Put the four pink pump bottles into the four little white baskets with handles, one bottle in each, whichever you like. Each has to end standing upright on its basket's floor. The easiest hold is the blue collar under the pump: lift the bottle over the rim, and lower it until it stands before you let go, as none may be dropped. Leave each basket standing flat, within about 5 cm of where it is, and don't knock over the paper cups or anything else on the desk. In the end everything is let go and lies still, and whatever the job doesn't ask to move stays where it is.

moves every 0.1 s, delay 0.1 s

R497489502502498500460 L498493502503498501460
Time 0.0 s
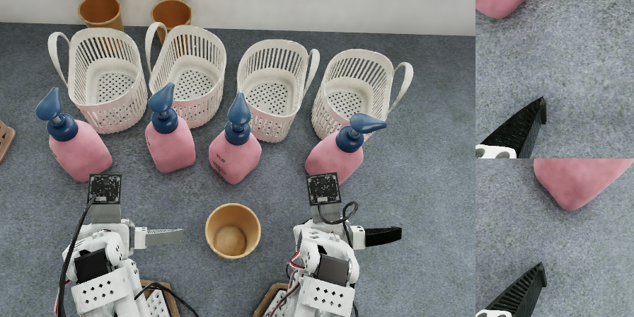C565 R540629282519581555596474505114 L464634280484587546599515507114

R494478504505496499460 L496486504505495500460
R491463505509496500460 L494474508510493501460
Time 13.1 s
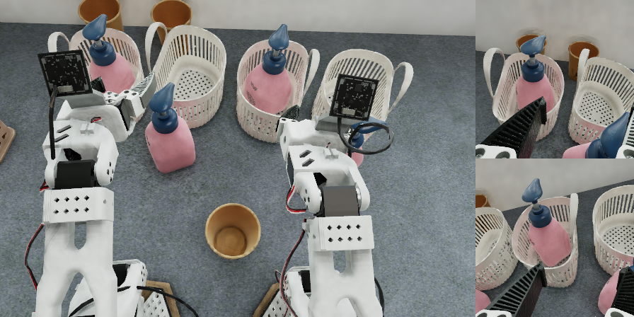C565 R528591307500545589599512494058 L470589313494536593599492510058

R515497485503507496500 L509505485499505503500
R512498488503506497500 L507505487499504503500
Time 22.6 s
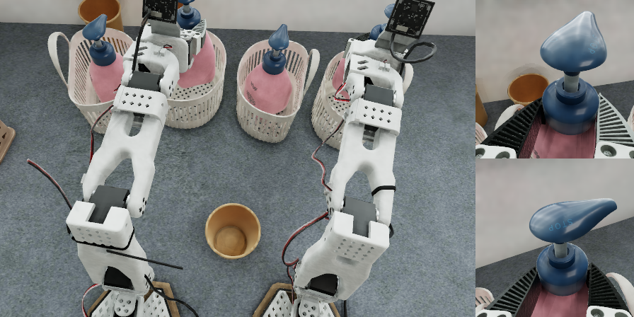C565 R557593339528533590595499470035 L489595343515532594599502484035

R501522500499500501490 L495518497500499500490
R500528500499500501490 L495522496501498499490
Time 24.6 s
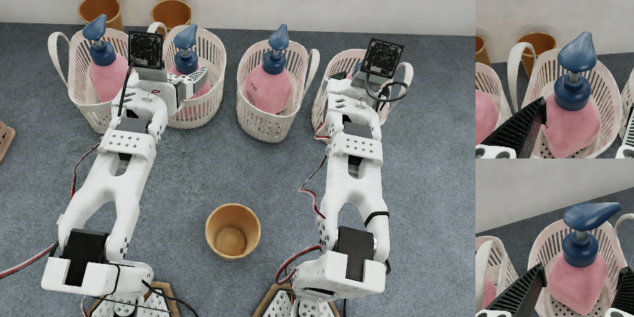C565 R549600329523541588597501474058 L485599330512539591599497488058

R507465479505504498500 L503467480505504503500
R509472484505505498500 L505473485505504503500
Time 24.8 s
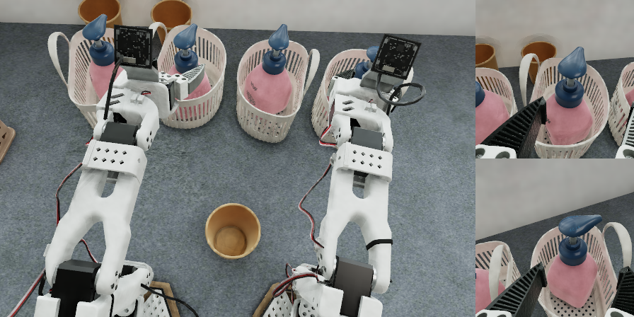C565 R549594325525540588596501473058 L484593325512538592599497488058

R505485493503502498500 L503485492503502501500
R501494498 L501493498
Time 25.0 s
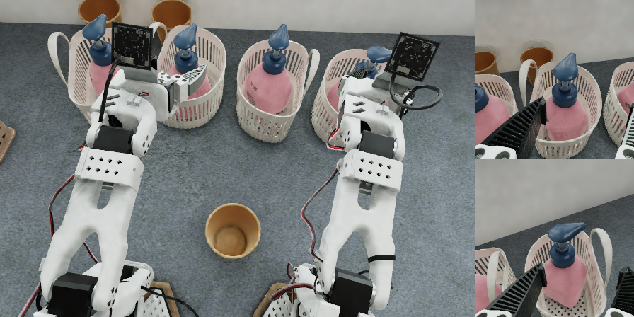C565 R551588321529537588595501469058 L485588322514536592599500485058

hold
hold
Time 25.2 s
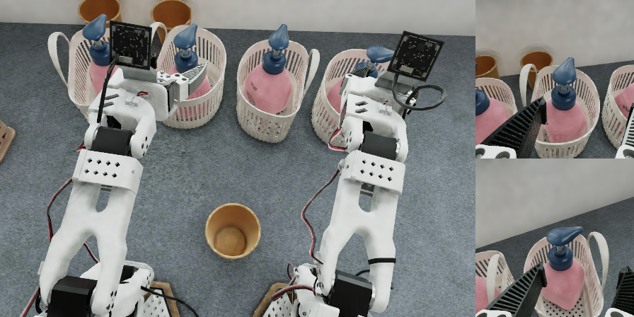C565 R552588321529536589595500469058 L485587322514535593599500485058

R500498500
R500498500
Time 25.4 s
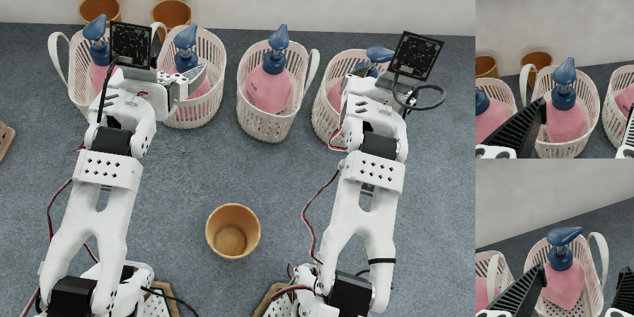C565 R552588321529536589595500469058 L485587322514535593599500485058

hold
hold
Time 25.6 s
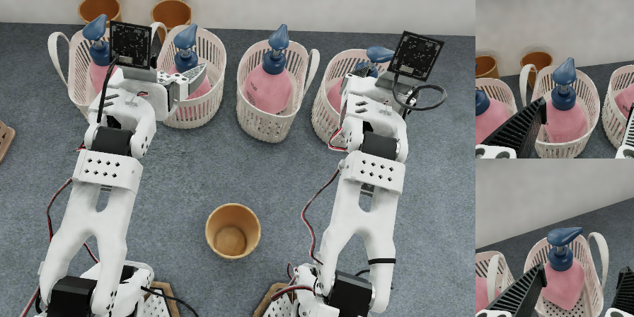C565 R552587321529536589595500469058 L485587322514535593599500485058

hold
hold
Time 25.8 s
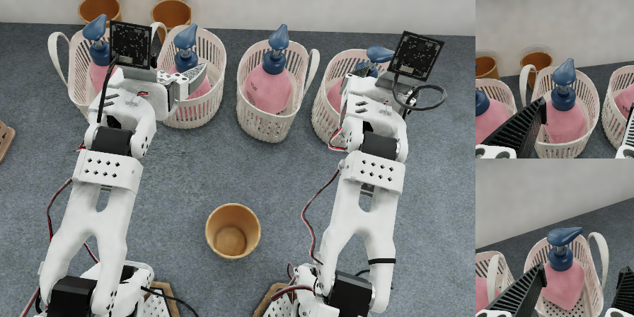C565 R552587321529536589595500469058 L485587322514535593599500485058

hold
hold
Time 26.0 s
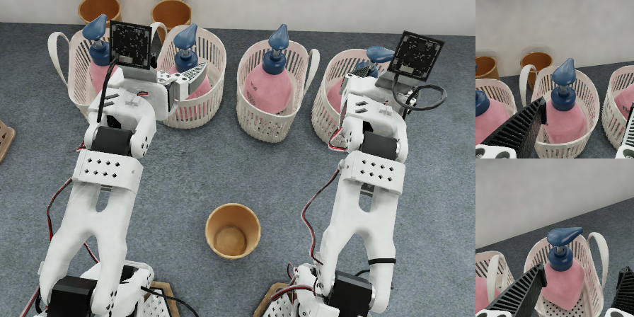C565 R552587321529536589595500469058 L485587322514535593599500485058

hold
hold
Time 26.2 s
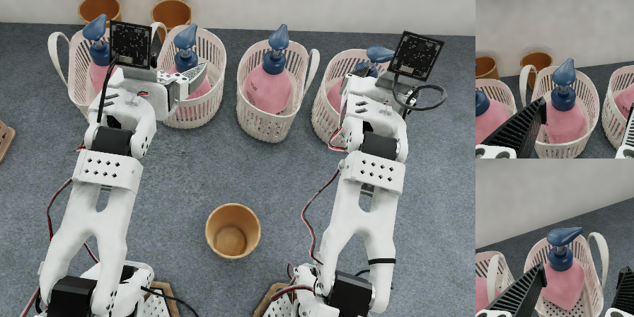C565 R552587321529536589595500469058 L485587322514535593599500485058

done
